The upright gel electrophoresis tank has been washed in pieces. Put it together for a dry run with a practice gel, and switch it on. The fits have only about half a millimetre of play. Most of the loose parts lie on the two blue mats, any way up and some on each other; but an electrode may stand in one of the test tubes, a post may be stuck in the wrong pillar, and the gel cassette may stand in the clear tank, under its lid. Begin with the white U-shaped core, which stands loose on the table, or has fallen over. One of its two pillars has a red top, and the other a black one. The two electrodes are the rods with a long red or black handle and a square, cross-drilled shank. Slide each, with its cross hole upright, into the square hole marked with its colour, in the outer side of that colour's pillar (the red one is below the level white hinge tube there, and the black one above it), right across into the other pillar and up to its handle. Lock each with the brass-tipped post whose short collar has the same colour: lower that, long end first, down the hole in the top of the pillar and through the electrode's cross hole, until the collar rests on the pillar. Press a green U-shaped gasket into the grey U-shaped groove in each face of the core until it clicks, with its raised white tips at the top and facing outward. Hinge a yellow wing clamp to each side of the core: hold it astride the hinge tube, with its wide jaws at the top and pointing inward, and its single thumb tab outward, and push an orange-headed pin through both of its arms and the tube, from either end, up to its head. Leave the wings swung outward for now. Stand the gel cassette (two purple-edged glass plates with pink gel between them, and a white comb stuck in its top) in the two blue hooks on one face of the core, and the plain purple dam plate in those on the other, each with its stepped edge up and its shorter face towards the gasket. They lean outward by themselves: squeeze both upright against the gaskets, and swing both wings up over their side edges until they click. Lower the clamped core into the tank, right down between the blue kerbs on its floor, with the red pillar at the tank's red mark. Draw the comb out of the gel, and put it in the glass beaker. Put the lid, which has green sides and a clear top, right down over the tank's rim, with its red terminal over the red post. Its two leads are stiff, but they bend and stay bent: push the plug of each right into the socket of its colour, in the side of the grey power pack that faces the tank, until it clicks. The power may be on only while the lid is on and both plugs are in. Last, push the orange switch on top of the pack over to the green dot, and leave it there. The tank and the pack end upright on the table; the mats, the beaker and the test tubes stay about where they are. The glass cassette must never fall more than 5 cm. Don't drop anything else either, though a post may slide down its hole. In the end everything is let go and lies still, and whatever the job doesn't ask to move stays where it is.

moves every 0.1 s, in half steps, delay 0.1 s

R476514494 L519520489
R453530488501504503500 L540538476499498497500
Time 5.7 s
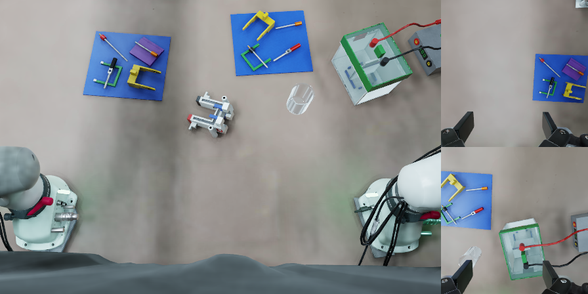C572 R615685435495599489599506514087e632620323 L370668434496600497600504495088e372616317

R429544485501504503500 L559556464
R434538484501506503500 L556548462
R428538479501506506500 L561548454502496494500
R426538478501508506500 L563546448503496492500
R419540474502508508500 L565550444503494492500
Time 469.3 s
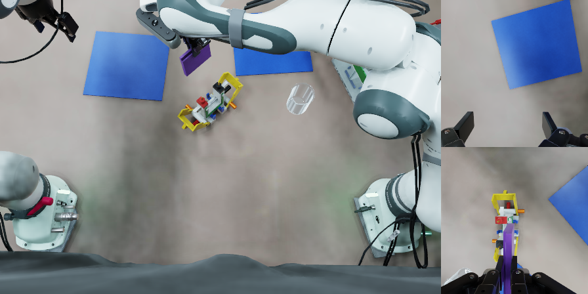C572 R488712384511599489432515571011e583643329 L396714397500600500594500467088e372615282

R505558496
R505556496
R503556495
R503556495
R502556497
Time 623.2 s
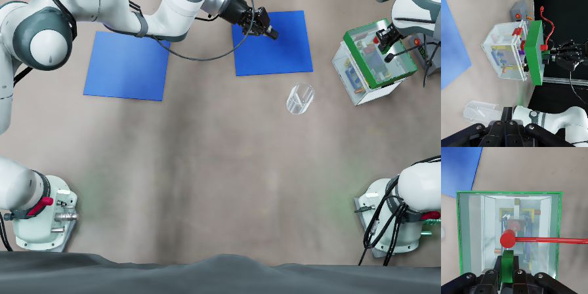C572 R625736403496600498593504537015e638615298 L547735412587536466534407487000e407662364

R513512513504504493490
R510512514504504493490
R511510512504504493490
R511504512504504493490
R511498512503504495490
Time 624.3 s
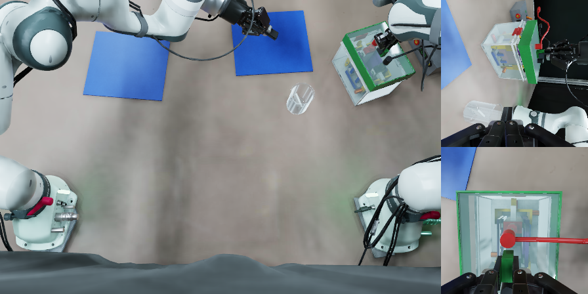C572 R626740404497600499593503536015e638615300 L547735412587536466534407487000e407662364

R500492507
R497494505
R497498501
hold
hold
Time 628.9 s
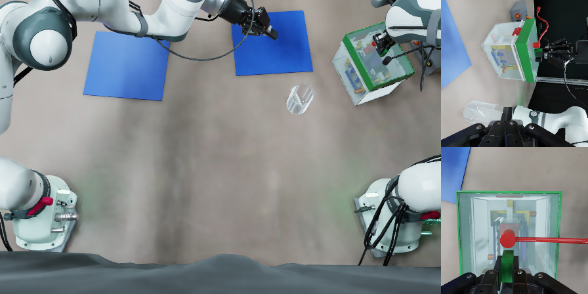C572 R626742405499600499594501535015e638615302 L547735412587536466534407487000e407662364

R500508500
R500510500
R500512500
R500514500
R500516500
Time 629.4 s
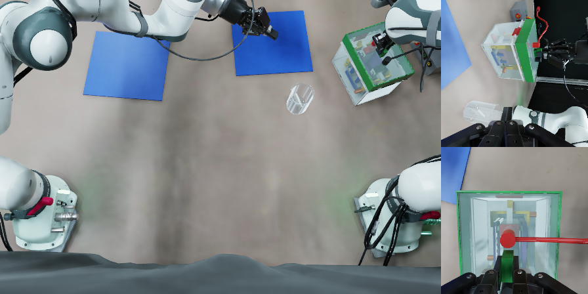C572 R626742405499600500594501535015e638615302 L547735412587536466534407487000e407662364

R500518500
R500520500
R500520500
R500520500
R500520500
R500518500
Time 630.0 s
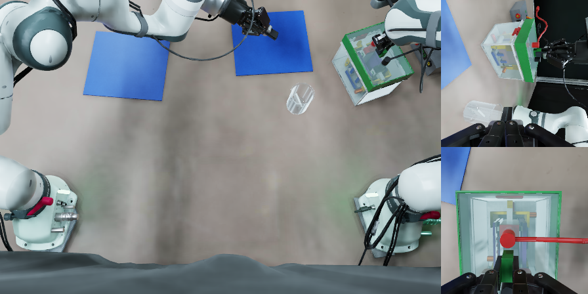C572 R626743405499600500594501535015e638615302 L547735412587536466534407487000e407662364

R500512500
R500506500
R501504498
R501504498
R501504498
R501504498
R501504498
R501504498
R501504498
R501504498
R501504498
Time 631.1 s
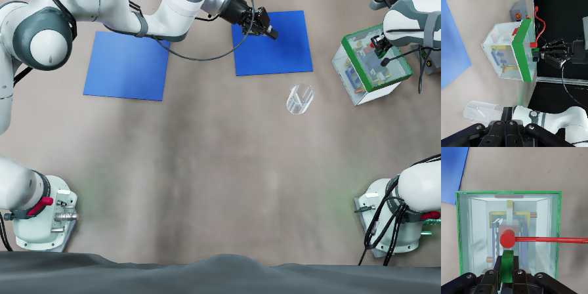C572 R626744405499600500594501535015e637615304 L547735412587536466534407487000e407662364

R501504498
R501504498
hold
hold
R500500500500500500518
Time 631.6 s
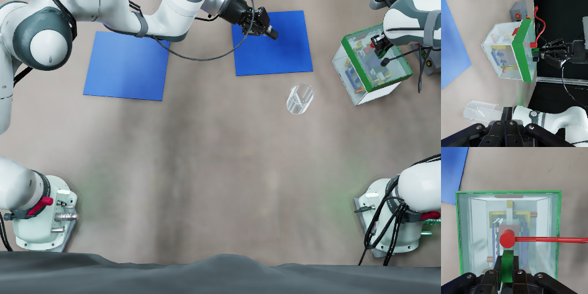C572 R626744405499600499594501534015e637615304 L547735412587536466534407487000e407662364

R500498500500500500518
R500496500500500500518
R500494500500500500512
R500462504
R500432507
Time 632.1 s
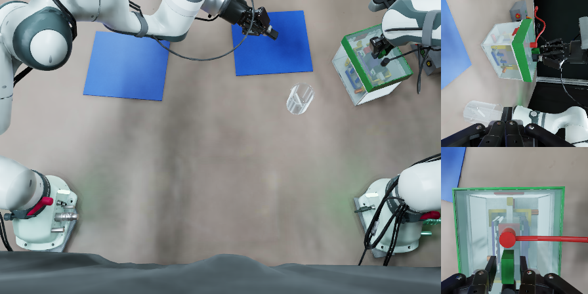C572 R626746404499600497594502534033e637615305 L547735412587536466534407487000e407662364

R506404509504504500500
R510386507507508500500
R531396508507524500500
R548414507508538498500
R563438510508548498500
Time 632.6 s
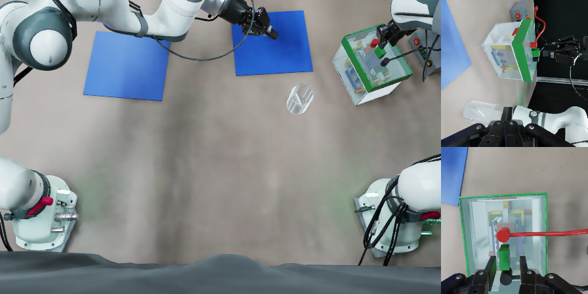C572 R629735407499600496596502527033e638615302 L547735412587536466534407487000e407662364

R569456511507552497500
R572466513505552496500
R571468515504554498500
R571468520504554498500
R571470522503554495500
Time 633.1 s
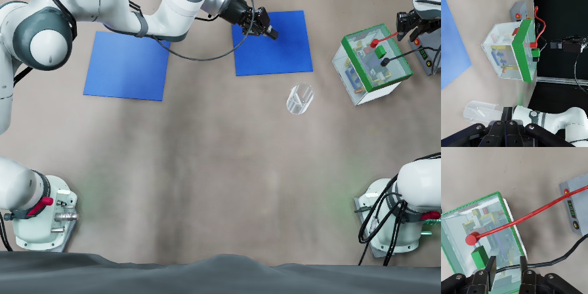C572 R641731409498600498600502495033e639615300 L547735412587536466534407487000e407662364

R572474525503554495500
R572476525502554497500
R575480524502554497500
R577482524502556497500
R579482525502556497500
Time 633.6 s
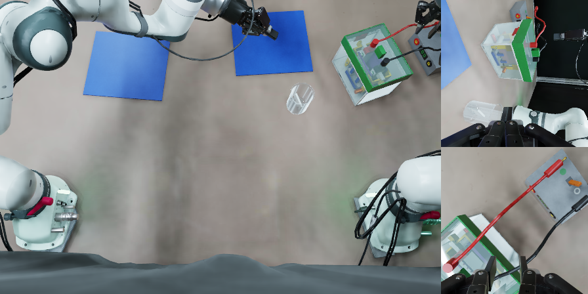C572 R654730412498600499592501461033e640615303 L547735412587536466534407487000e407662364

R578484527502556497500
R580486528502556497500
R580488528502554497500
R581490529502554497500
R583490530504556498500
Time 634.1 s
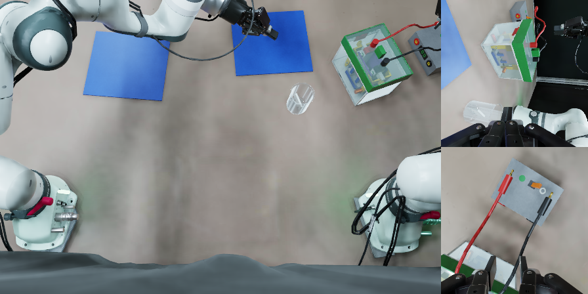C572 R669731415499600499573500432033e641616310 L547735412587536466534407487000e407662364

R583492530504556498500
R583492530504554498500
R560490525504540498500
R549500524504530498500
R536506521504524498500
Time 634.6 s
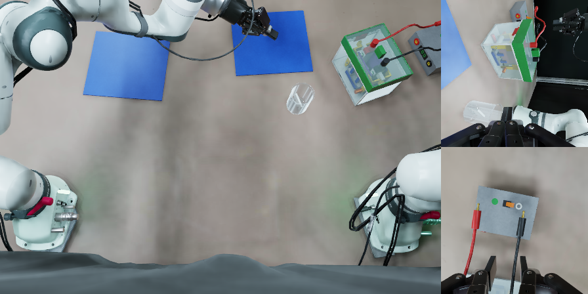C572 R683733419498600498548499412033e643618317 L547735412587536466534407487000e407662364

R532510521505522496500
R529506518505518496500
R522504517505514496500
R518500516507510497500
R515498517508506495500
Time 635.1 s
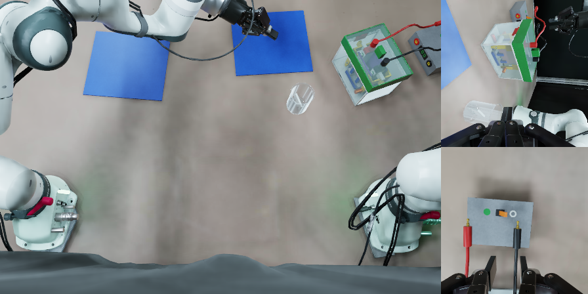C572 R688739420498600497538498408033e645620323 L547735412587536466534407487000e407662364

R514496516508506495500
R513496513508506495500
R511496512507506497500
R511494512507504497500
R510490511507504497500
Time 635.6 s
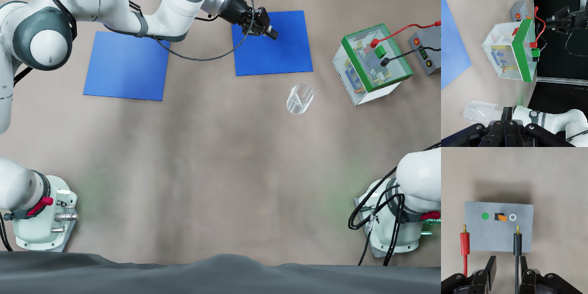C572 R689742420498600497536498407033e645621325 L547735412587536466534407487000e407662364

R508484513508502495500
R507480512508502495500
R507476512508502495500
R505476510507502497500
R505476510507502497500
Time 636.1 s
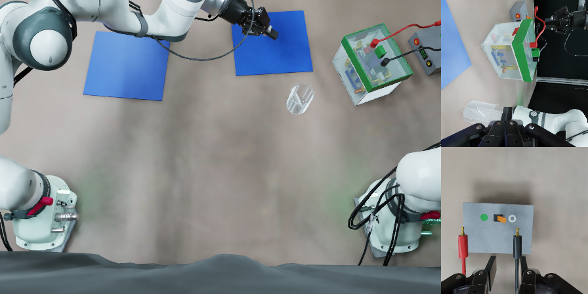C572 R689743420499600497536498407033e645621326 L547735412587536466534407487000e407662364

R505478508507502497500
R502482504
R499486497
R497490493
R495496492
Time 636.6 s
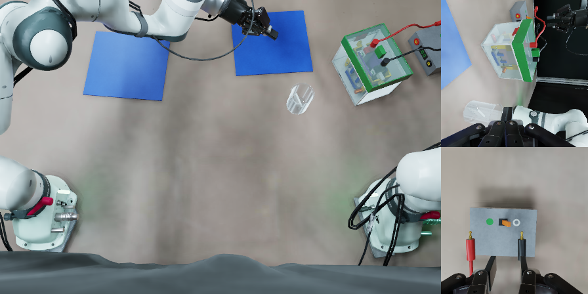C572 R691741423500600500535500406033e645621325 L547735412587536466534407487000e407662364

R497500491
R497504491
R497504493
R498502496
hold
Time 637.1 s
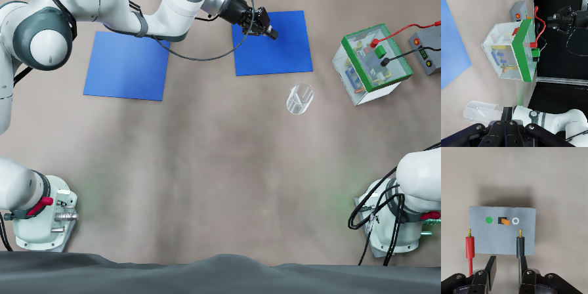C572 R690741422499600500535501406033e645620324 L547735412587536466534407487000e407662364

hold
hold
hold
R504500500
hold
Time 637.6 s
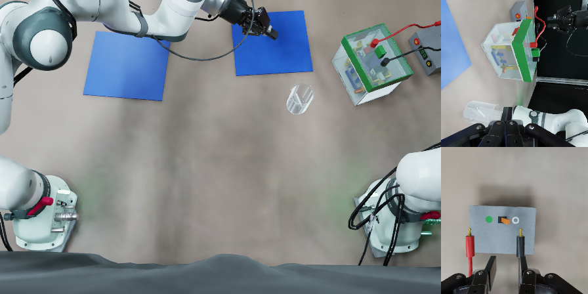C572 R690741422500600500535500406033e645620324 L547735412587536466534407487000e407662364

hold
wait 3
R505516492
R509532482
R512544477
R514550475
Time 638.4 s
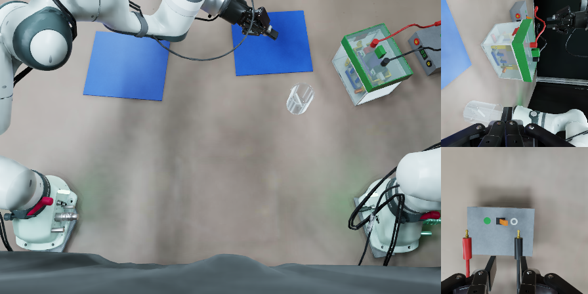C572 R690742420500600500534500406033e645620324 L547735412587536466534407487000e407662364

R511540483
R510540492
R508538498
R509534501
R509536504
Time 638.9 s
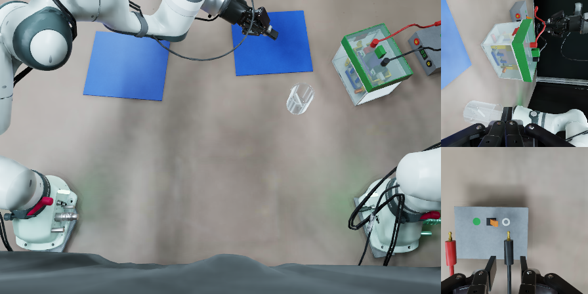C572 R691748417501600500533500406033e645621325 L547735412587536466534407487000e407662364

R509534504
R508534505
R507532504
R507532504500496504500
R506532506500496504500
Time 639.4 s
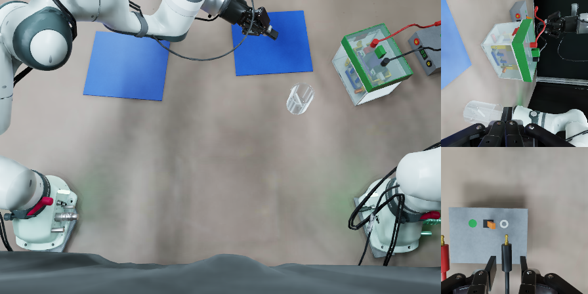C572 R691752417502600500534499406033e646621327 L547735412587536466534407487000e407662364

R506526506500496504500
R505522508501498506500
R505516508501498506500
R505514508501498506500
R503512507501498506500
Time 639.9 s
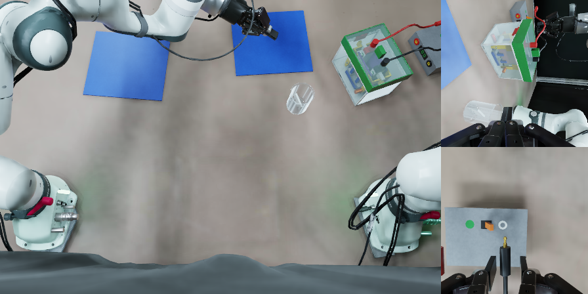C572 R692754416502600499534499406033e646622328 L547735412587536466534407487000e407662364

R503512507501498506500
R502512508
R502510508
R501506510
R499500509
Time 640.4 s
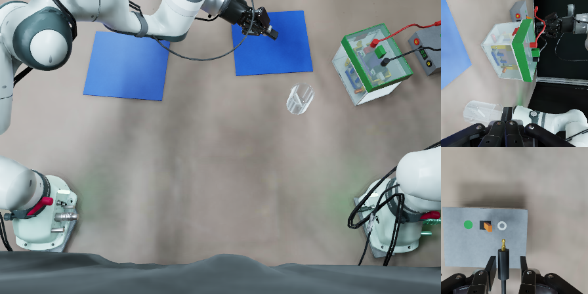C572 R692755416500600500535500406033e646623329 L547735412587536466534407487000e407662364

R500498507
R500496504
hold
R499498497
R499498494
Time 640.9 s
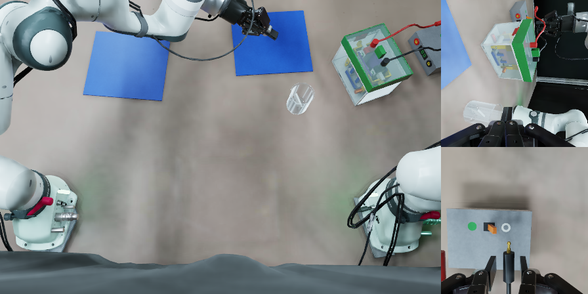C572 R692755418500600500535500406033e646623330 L547735412587536466534407487000e407662364

R499500494
R498500496
R498500496
R498500496
R498498496
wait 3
R498498499500500500466
R498498499500500500466
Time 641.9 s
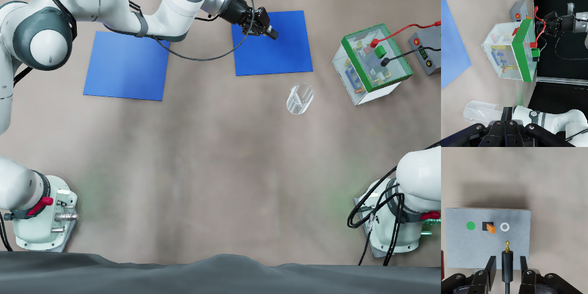C572 R692756418499600500535500406033e646623330 L547735412587536466534407487000e407662364

R498498499500500500466
R498498499500500500481
R498498499500500500486
R498498499500500500486
R498498499500500500486
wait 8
R476506489
R451514480500502500490
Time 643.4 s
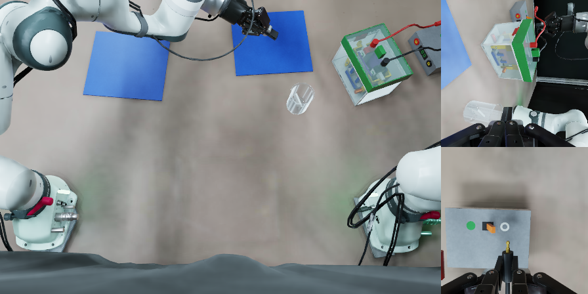C572 R692755418499600500535500406014e646623330 L547735412587536466534407487000e407662364

R429520470
R414524463502504497490
R414530463503506495490
R423534464504506493490
R442544472504504493490
